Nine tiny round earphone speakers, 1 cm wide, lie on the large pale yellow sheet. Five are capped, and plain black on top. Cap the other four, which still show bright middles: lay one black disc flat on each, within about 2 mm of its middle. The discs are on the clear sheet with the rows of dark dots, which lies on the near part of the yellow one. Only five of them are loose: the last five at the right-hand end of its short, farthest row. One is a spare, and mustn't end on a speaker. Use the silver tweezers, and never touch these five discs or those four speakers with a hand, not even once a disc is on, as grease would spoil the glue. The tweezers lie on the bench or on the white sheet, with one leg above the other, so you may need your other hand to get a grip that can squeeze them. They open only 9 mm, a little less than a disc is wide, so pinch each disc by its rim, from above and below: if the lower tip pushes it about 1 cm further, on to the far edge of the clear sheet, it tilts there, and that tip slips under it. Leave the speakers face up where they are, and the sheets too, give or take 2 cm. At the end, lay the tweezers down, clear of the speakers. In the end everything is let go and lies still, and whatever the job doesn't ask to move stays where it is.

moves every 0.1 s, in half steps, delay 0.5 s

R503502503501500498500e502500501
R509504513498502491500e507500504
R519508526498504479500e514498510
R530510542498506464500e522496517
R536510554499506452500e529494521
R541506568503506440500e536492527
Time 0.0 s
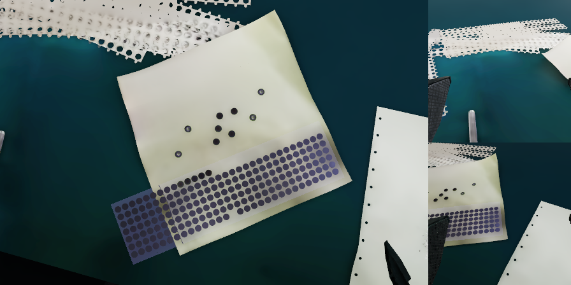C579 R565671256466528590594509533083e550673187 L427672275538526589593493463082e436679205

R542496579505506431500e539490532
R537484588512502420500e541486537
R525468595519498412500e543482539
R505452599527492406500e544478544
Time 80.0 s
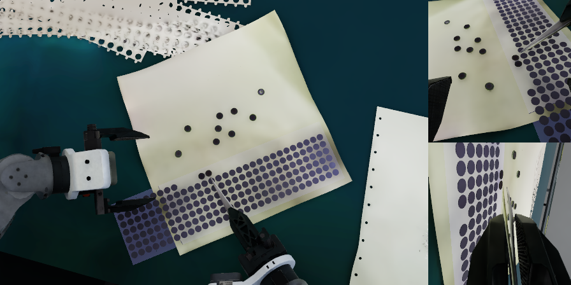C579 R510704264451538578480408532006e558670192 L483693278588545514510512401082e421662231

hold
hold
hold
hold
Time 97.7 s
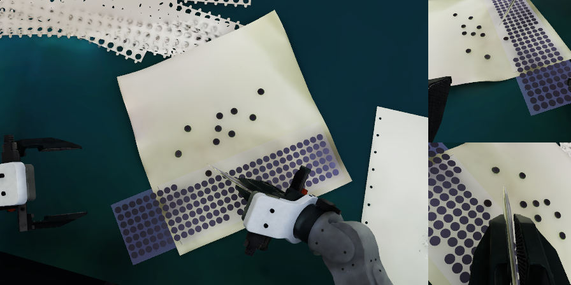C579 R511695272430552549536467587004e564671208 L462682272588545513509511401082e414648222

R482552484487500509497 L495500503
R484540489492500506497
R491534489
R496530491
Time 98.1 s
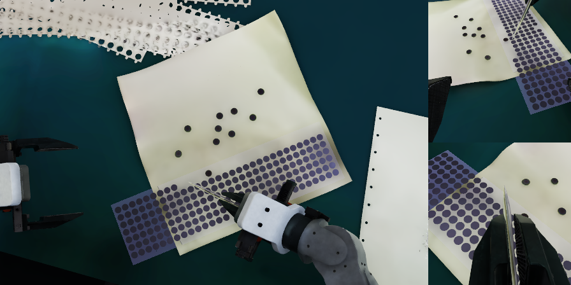C579 R505697267423549542543492590004e561674207 L461681272589544513509511401082e414648222

R498526491
R496522491
R499526489
R499530489
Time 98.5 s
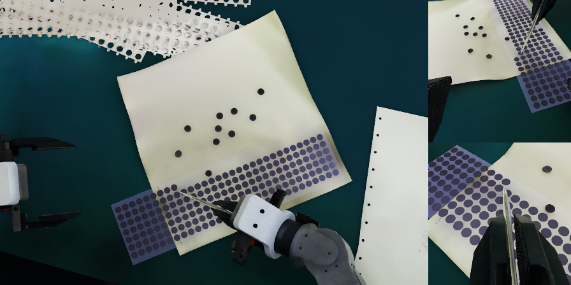C579 R503703265421547539545502589004e558675206 L460681272588544514510512401082e414648222

R501532488495500496497
R501532488493500496497
R501532488493500496497
R501534488493500496497
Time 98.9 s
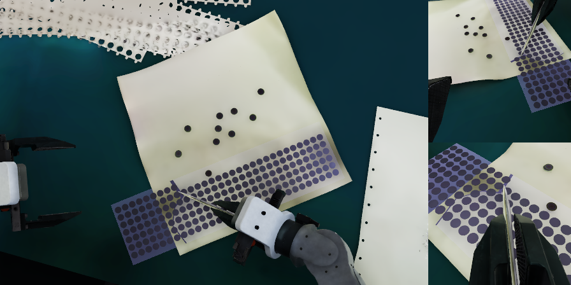C579 R503705265420545539544500590004e558676205 L460681272588544514510512401082e414648222

R499530487493500494497
R499526487493500494497
R498522487493500496497
R497520489493500496497
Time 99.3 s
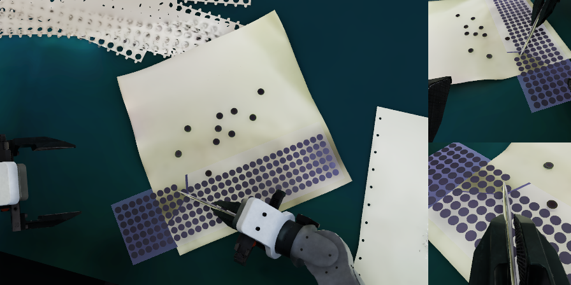C579 R503706265419543540544500590004e557676205 L460681272588544514510512401082e414648222

R497520489493500496497
R497518489493500496497
R497514489494498498497
R497514489
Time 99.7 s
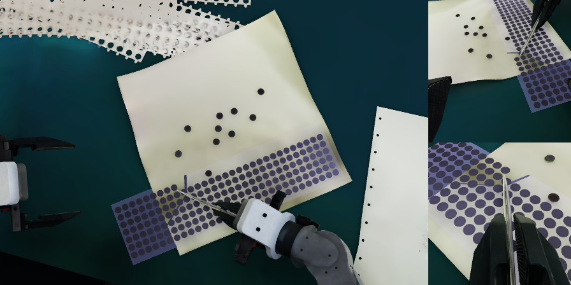C579 R504708265419544540544499590004e557676205 L460681272588544514510512401082e414648222

R498512491496498499523
R498510491496500499523
R496496499501500502516
R495490503
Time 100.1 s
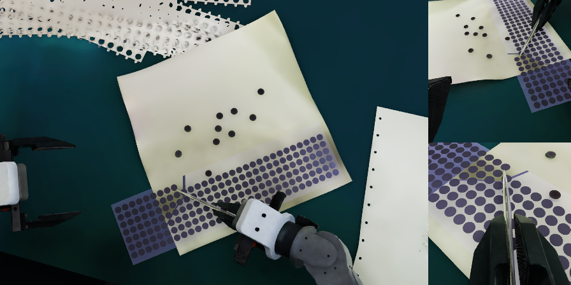C579 R504709265420545540544500590004e557676205 L460681272588544514510512401082e414648222

R495490503
R495492503
R497494503
R502488501
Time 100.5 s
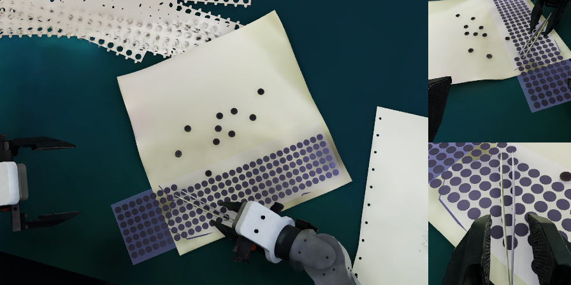C579 R504712263421548538545503589025e557676205 L460681272588544514510512401082e414648222

R507478498
R514456496
R519438493
R521426492498500499524
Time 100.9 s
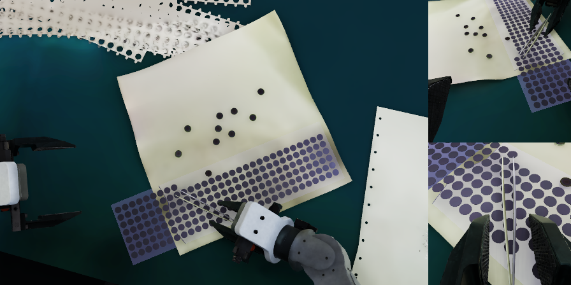C579 R504711263421547538544502590026e557676204 L460681272588544514510512401082e414648222

R524424490498500501524
R526426489498500501514
R529428487
R519452493
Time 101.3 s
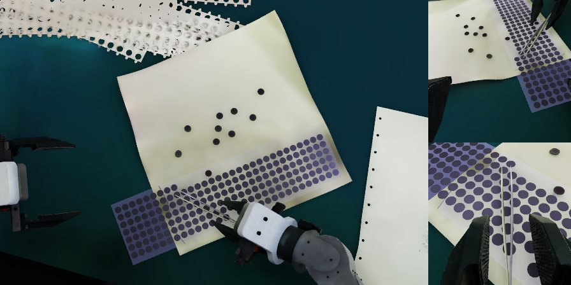C579 R505706263421547539544501590026e558674204 L460681272588544514510512401082e414648222

R511476497
R504496499
R504500499
R504502499
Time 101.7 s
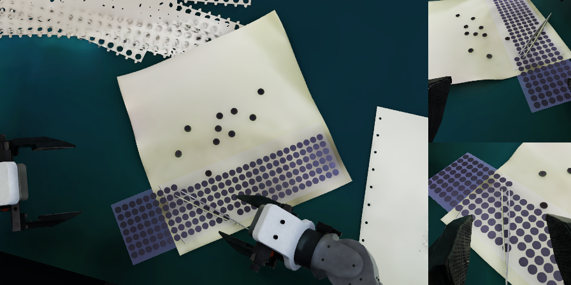C579 R509693261420547538544502590050e563670202 L460681272588544514510512401082e414648222

R504502499
R504502501
hold
hold
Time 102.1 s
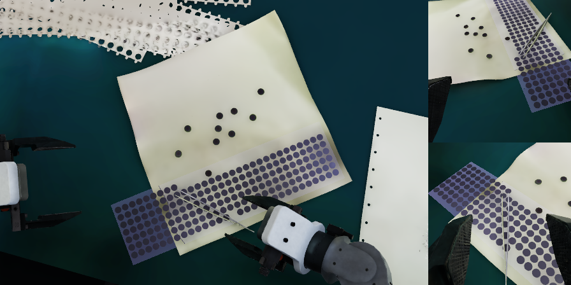C579 R510689260420546538544502590050e565668201 L460681272588544514510512401082e414648222

hold
hold
hold
hold
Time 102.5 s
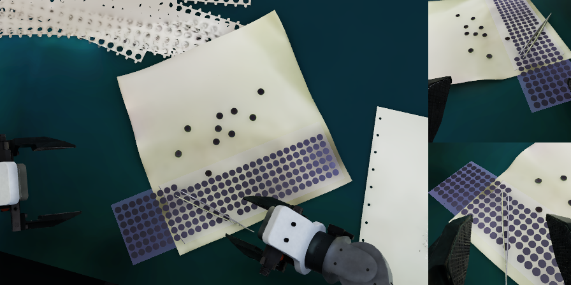C579 R510689260420547538544502590050e565668201 L460681272588544514510512401082e414648222

hold
hold
hold
hold
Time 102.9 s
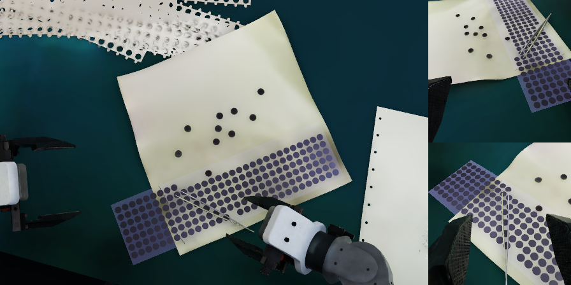C579 R511689260420547538544502590050e565668201 L460681272588544514510512401082e414648222

hold
hold
hold
hold
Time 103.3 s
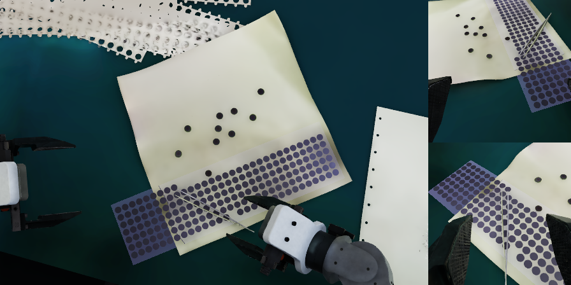C579 R511689260420547538544502590050e565668201 L460681272588544514510512401082e414648222

done
